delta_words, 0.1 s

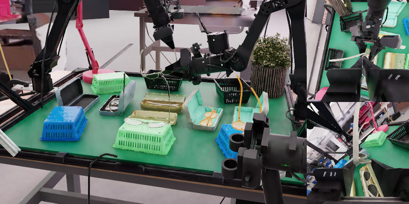R 60 358 1256, -94 22 27, 34 61 71, 37. L 63 272 1266, 41 91 8, -7 12 -99, 0. Camera 485, 0 35 94, 100 0 0

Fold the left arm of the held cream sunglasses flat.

R tipaway 0 close 37 L right 15 up 8 away 20 tipnear 9 cw 4 tipright 4
